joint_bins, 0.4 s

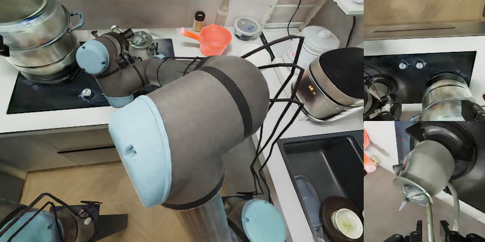R joints 122 -56 97 -184 -121 -13, 665 125 220, 86 -7 -50, -21 86 -48, 29. L joints 73 -127 112 -102 -82 -17, 367 347 424, 47 1 -88, -3 100 0, 87. Camera 42 -28 745, 44 -10 -89, -6 -99 8

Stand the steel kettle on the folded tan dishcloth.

123 141 116 126 132 124 77 128 128 128 128 128 128 255
